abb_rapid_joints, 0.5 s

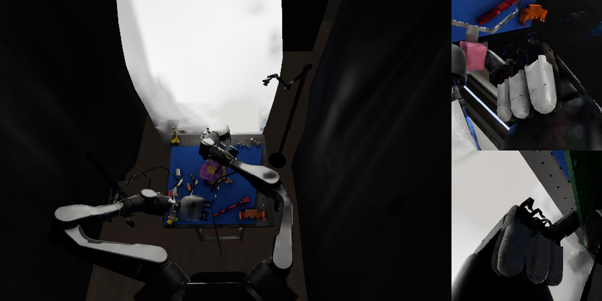R joints -7 -114 105 -66 -67 11, 572 8 98, 15 38 -91, -94 35 -1, 4, tips 47 88 63, 48 58 68, 27 75 4, 40 74 -11, 54 71 -26. L joints 39 -36 35 80 -45 40, 255 97 96, -16 -7 -98, -24 -96 11, 21, tips 31 -98 70, 28 -53 73, 13 -73 13, 26 -76 -3, 41 -77 -15. Camera -139 -24 1206, 53 0 -85, 0 -100 0
T_ROB_R: MoveAbsJ [-6.7,-113.9,104.8,-66.0,-66.7,10.7], vmax, fine, tool0;
T_ROB_R: g_MoveTo 3.7;
T_ROB_R: Set_thumb [46.9,87.8,62.6];
T_ROB_R: Set_index [48.2,58.1,67.7];
T_ROB_R: Set_middle [27.2,74.8,3.5];
T_ROB_R: Set_ring [40.2,74.4,-10.9];
T_ROB_R: Set_little [53.9,71.0,-25.8];
T_ROB_L: MoveAbsJ [38.6,-35.9,35.0,79.8,-44.5,39.5], vmax, fine, tool0;
T_ROB_L: g_MoveTo 21.0;
T_ROB_L: Set_thumb [30.5,-97.8,70.3];
T_ROB_L: Set_index [28.1,-52.9,73.1];
T_ROB_L: Set_middle [13.2,-72.9,13.4];
T_ROB_L: Set_ring [26.3,-76.2,-2.5];
T_ROB_L: Set_little [41.4,-76.9,-14.5];

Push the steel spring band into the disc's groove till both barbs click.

T_ROB_R: MoveAbsJ [-6.6,-113.9,104.8,-65.5,-66.3,10.4], vmax, fine, tool0;
T_ROB_R: g_MoveTo 0.0;
T_ROB_R: Set_thumb [47.0,87.9,62.6];
T_ROB_L: MoveAbsJ [38.1,-38.5,35.1,84.5,-40.2,40.0], vmax, fine, tool0;
T_ROB_L: g_MoveTo 0.0;
T_ROB_L: Set_thumb [30.5,-97.9,70.3];
